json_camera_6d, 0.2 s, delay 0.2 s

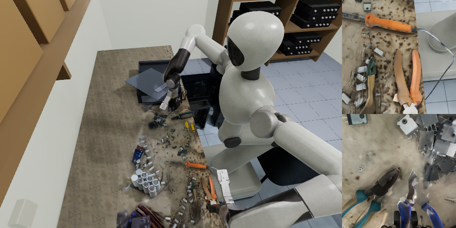R 18 -36 1256, 0 66 75, -87 -37 32, 13. L 200 409 801, -6 27 96, 99 -9 9, 48. Camera 990, 0 -66 -75
{"right": {"position": [0.018, -0.036, 1.256], "rotation": [-0.492, 0.655, -0.574, -0.871, -0.371, 0.323], "gripper": 0.013}, "left": {"position": [0.200, 0.409, 0.801], "rotation": [-0.115, -0.958, 0.262, 0.991, -0.093, 0.093], "gripper": 0.048}}

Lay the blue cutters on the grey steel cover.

{"right": {"position": [0.018, -0.048, 1.214], "rotation": [-0.492, 0.654, -0.575, -0.871, -0.372, 0.322], "gripper": 0.000}, "left": {"position": [0.200, 0.409, 0.801], "rotation": [-0.114, -0.958, 0.263, 0.991, -0.093, 0.093], "gripper": 0.049}}
